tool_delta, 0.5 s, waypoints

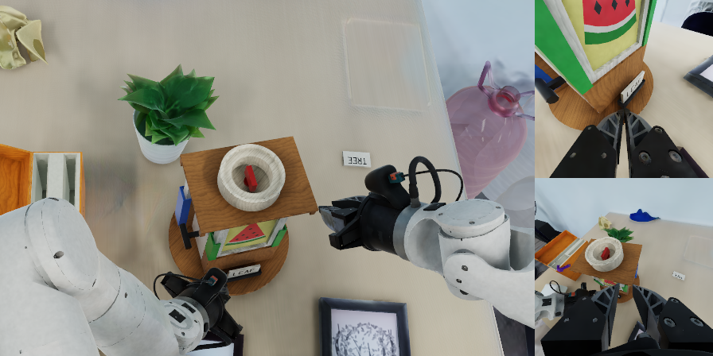R 264 880 426, -45 73 51, 83 13 55, 20. L 135 1139 390, 43 69 58, 81 0 -59, 0. Camera 1170, 17 87 47, 98 -19 0

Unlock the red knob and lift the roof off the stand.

R539461548480490510499 L496500500500499500500
